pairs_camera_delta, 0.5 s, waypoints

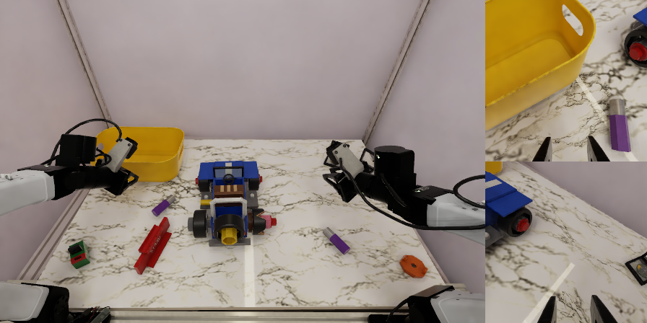R 250 37 684, -45 -17 88, 78 -55 29, 26. L -338 45 724, 26 4 96, 88 41 -25, 30. Camera 647, 1 -76 -65

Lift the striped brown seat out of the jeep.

R: position x=-70 y=+5 z=-22 rotation rx=-6.6 ry=-10.0 rz=-14.4 grip=-1 | L: position x=+50 y=+7 z=-7 rotation rx=-7.9 ry=+13.1 rz=+12.8 grip=-1
